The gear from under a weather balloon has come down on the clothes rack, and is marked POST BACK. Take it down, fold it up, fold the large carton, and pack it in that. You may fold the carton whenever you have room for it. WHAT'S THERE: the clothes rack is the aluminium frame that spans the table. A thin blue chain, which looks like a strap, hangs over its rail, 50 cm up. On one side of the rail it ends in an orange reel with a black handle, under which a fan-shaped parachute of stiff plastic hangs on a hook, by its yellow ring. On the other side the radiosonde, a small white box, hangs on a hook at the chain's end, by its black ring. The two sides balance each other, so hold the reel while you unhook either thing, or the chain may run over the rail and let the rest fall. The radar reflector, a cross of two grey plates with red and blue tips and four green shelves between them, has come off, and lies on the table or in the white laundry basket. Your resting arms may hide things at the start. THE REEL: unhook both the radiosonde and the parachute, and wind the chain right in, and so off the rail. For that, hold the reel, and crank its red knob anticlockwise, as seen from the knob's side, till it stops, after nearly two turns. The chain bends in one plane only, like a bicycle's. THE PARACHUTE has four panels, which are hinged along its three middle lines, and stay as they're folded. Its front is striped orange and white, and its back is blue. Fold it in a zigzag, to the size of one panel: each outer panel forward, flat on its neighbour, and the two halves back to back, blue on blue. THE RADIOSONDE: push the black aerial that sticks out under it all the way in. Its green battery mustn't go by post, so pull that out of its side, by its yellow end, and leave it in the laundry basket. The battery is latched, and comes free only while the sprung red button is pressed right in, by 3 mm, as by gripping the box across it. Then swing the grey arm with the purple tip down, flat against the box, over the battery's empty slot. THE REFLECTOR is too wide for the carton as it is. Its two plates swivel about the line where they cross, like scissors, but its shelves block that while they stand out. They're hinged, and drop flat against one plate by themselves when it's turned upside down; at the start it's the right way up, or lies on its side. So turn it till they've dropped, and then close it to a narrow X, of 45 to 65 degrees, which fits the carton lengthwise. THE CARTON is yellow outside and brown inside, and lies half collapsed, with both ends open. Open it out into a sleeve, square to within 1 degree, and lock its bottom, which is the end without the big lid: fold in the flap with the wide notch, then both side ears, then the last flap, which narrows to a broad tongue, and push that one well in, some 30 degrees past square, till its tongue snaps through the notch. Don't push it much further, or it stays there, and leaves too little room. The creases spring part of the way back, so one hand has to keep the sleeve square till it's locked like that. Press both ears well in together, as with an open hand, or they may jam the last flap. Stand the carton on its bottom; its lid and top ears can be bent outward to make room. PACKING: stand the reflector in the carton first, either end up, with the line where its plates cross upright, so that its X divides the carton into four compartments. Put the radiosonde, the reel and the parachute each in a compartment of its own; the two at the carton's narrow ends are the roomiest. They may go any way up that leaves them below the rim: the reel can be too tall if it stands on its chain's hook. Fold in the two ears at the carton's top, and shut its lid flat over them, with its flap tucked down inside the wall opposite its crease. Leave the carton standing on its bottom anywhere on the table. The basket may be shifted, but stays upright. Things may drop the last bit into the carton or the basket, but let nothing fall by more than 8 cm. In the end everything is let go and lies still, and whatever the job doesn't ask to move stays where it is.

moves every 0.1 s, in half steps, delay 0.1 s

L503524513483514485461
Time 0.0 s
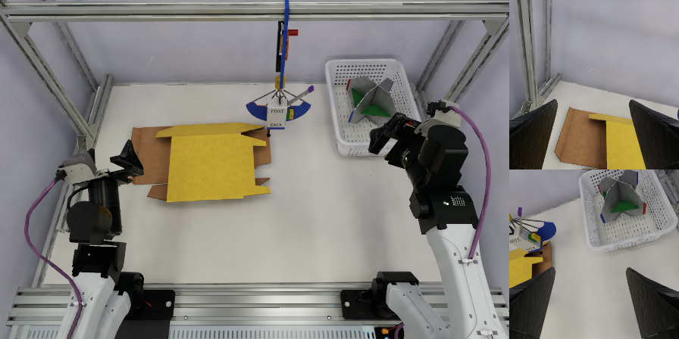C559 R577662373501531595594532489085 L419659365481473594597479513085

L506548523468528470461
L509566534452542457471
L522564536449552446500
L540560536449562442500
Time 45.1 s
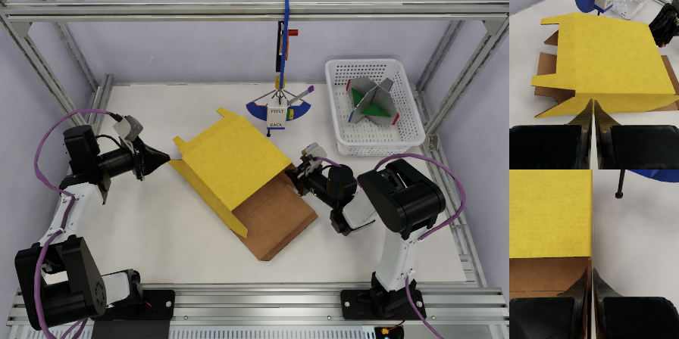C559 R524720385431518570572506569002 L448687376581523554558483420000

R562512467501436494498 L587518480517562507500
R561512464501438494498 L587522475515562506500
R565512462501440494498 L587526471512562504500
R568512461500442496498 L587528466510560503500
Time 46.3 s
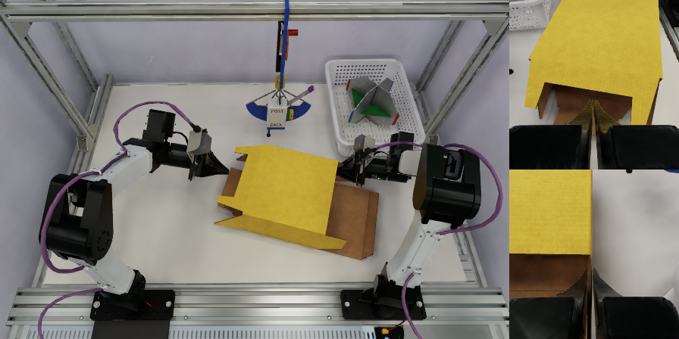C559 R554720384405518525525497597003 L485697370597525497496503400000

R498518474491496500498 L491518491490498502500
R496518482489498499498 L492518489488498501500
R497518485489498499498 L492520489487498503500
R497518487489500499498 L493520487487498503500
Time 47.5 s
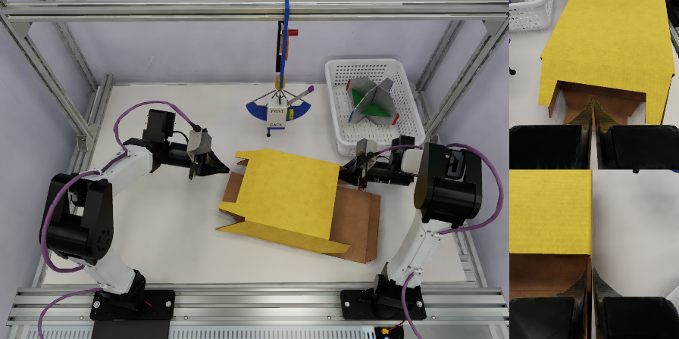C559 R554720381404518524523497597002 L485697370597524497496504400000

R498516490489500499498 L493516487488498501500
R498516490489500499498 L496510491490498502500
R498516490489500499498 L498504495493498501500
R498516490489500499498 L498502495
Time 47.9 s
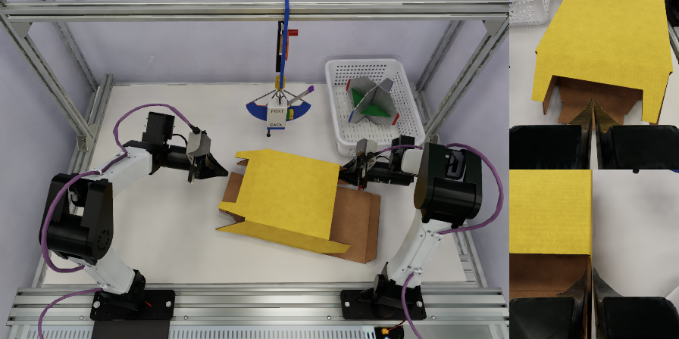C559 R554720381404518524523497597002 L484699369597525497497501400000

R498516490489500499498 L498502495
R498516490491500500498
R498516490489500499498
R498516490489500499498
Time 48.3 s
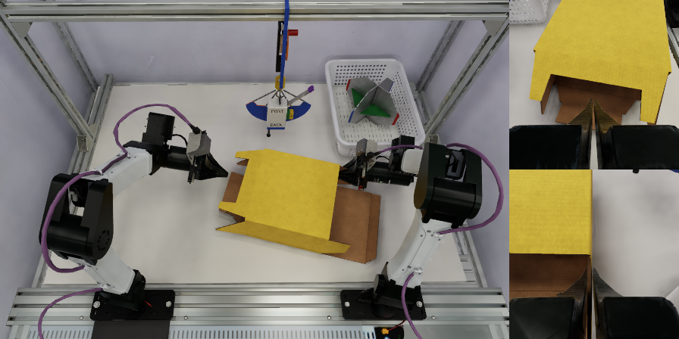C559 R554720381404517524523497597002 L484699369597525497498499400000

R497516492489500499498 L529504506500496500500
R498514495489500499498 L557506512500494500500
R499512497489500499498 L570508516502492501500
R499512497489500499498 L577510524506492501500
R499510497489500499498 L570522534507488499500
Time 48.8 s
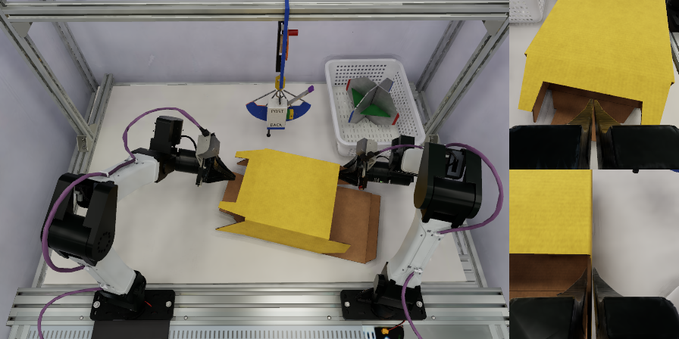C559 R554720381404517523523498597002 L490701368597525497498496400000

R499510497491500500498 L551546531504488500500
R499510497492500498498 L535558525504488500500
R499510497492500498498 L533556515504492500500
R499510497494500499498 L536556509505492503500
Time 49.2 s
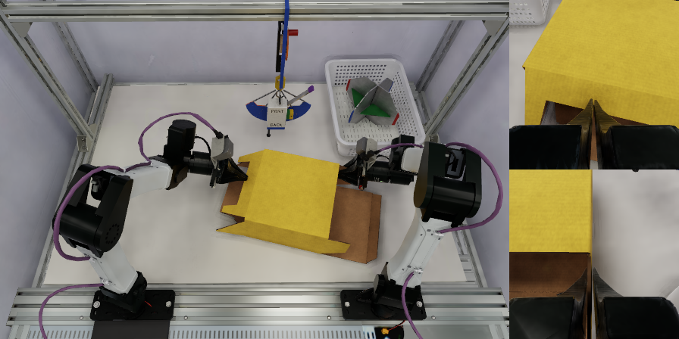C559 R554720381404518523523499597002 L497706370597524500501497400000

R499510497494500499498 L546546503503494504500
R499510497494500499498 L553536498503494504500
R499510497494500499498 L550522494
R499510497494500499498 L544514493
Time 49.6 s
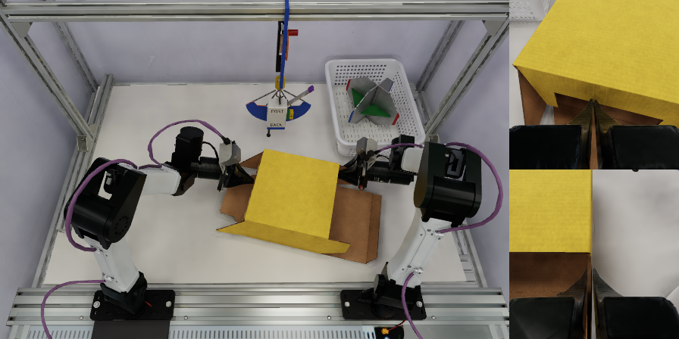C559 R554720381404518523524500597002 L501712371597524503504498400000

R497510496494500499498 L527510496503502504500
R496510498 L509508500502504505500
R496510498 L480514512503508513500
R496510498 L456518524505512521500
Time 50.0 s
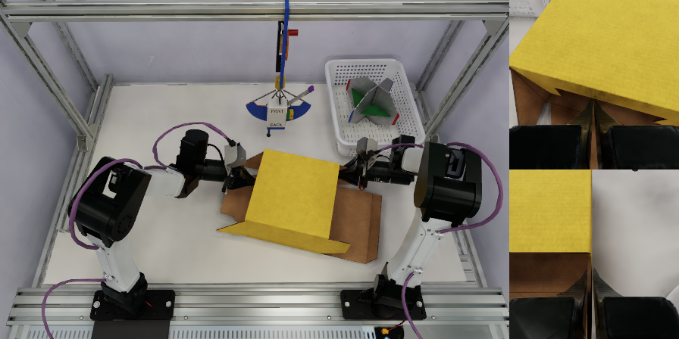C559 R554720381404518523524500597002 L503714371596527504506496400000

R496510498 L445514532506514523500
R496510498 L439516531506514523500
R496510498 L447522515502514522500
R496510498 L457526500500516518500
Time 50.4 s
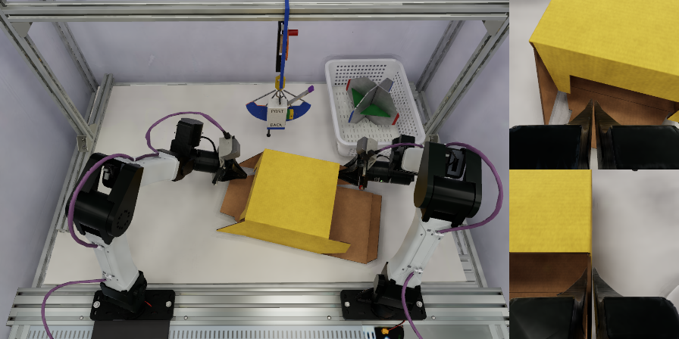C559 R554720381404518523524500597002 L495716377593537503504499400000

R497510496 L467520499499516515500
R497510496 L472510501502514510500
R497510496 L480504503503512508500
R497510496 L482500504503510506500
